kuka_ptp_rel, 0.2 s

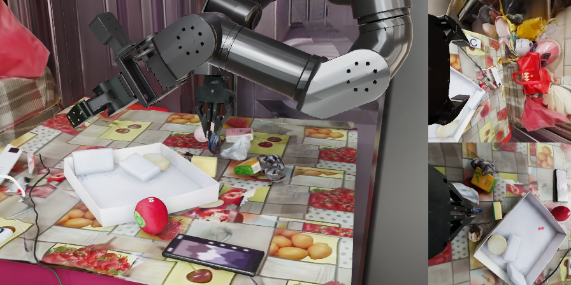R joints -44 -42 91 -113 -27 56 19, 294 -85 74, 1 30 -96, 100 -6 -1, 6. L joints 16 10 0 -124 5 53 -6, 462 227 197, 81 -13 -58, -16 -99 -1, 107. Camera -21 1116 510, 23 -91 -35, -97 -25 1

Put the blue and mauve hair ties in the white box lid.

R: PTP_REL {A1 -0.66, A2 2.12, A3 -8.49, A4 -1.44, A5 -7.90, A6 9.20, A7 -3.04}
R: GRIP(0.0)
